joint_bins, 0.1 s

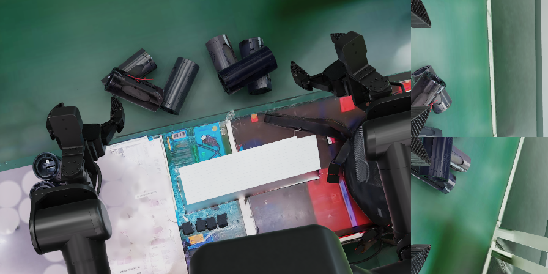R joints 11 -17 -8 -117 3 46 29, 473 -299 179, 75 22 -62, 33 -94 7, 105. L joints 11 8 0 -125 5 53 -6, 480 222 203, 81 -13 -57, -15 -99 1, 105. Camera 156 39 1206, 17 -5 -98, -26 -97 0

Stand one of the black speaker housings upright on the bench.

125 121 140 128 135 132 127 255 128 128 128 128 128 128 128 255
